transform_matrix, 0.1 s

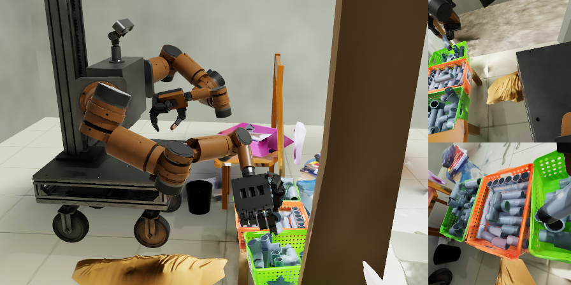R 632 -538 219, 36 56 -74, 40 63 67, 26, tips -94 -77 145, -102 -122 149, -63 -118 139, -37 -90 42, -19 -109 35. L 131 21 360, 10 -50 -86, -82 -53 21, 59, tips -94 72 150, -110 134 156, -83 148 152, -36 90 43, -18 109 35. Camera 568 -1835 973, -10 93 -34, 99 11 0
right matrix: -0.842 0.400 0.362 0.632 0.540 0.626 0.563 -0.538 -0.001 0.669 -0.743 0.219; gripper: 0.026; thumb: -0.094 -0.077 0.145; index: -0.102 -0.122 0.149; middle: -0.063 -0.118 0.139; ring: -0.037 -0.090 0.042; little: -0.019 -0.109 0.035
left matrix: 0.557 -0.824 0.101 0.131 -0.689 -0.526 -0.499 0.021 0.464 0.208 -0.861 0.360; gripper: 0.059; thumb: -0.094 0.072 0.150; index: -0.110 0.134 0.156; middle: -0.083 0.148 0.152; ring: -0.036 0.090 0.043; little: -0.018 0.109 0.035

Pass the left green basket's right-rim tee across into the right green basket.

right matrix: -0.964 0.177 0.198 0.660 0.246 0.874 0.418 -0.541 -0.099 0.452 -0.887 0.214; gripper: 0.024; thumb: -0.093 -0.077 0.146; middle: -0.064 -0.118 0.139; ring: -0.037 -0.091 0.042
left matrix: 0.559 -0.823 0.100 0.131 -0.688 -0.528 -0.499 0.021 0.463 0.210 -0.861 0.360; index: -0.110 0.135 0.156; middle: -0.082 0.148 0.152; ring: -0.037 0.090 0.043
